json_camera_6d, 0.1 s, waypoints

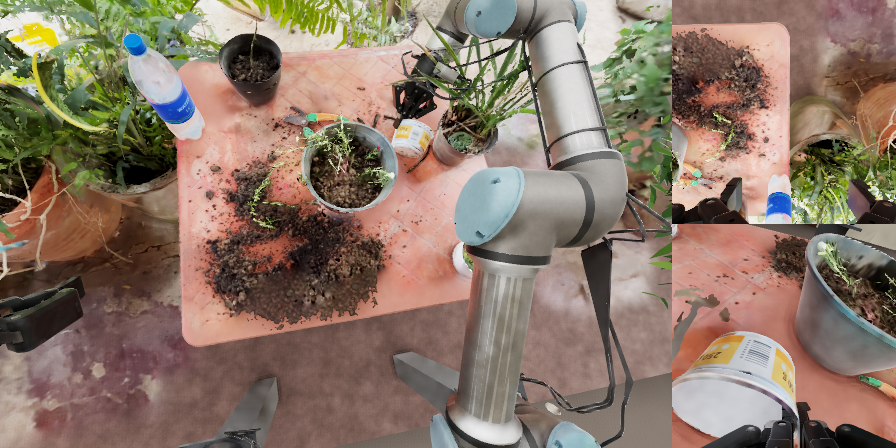R 163 -259 816, -42 74 53, -89 -24 -38, 7. L -318 70 328, -15 -20 97, -99 11 -13, 87. Camera 773, 8 -25 -96
{"right": {"position": [0.163, -0.259, 0.816], "rotation": [0.151, 0.632, -0.761, -0.894, -0.241, -0.378], "gripper": 0.007}, "left": {"position": [-0.318, 0.070, 0.328], "rotation": [0.076, 0.973, 0.217, -0.986, 0.106, -0.132], "gripper": 0.087}}

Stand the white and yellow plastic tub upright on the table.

{"right": {"position": [0.160, -0.265, 0.797], "rotation": [0.149, 0.640, -0.754, -0.893, -0.240, -0.380], "gripper": 0.000}, "left": {"position": [-0.318, 0.070, 0.328], "rotation": [0.076, 0.973, 0.217, -0.986, 0.106, -0.132], "gripper": 0.087}}
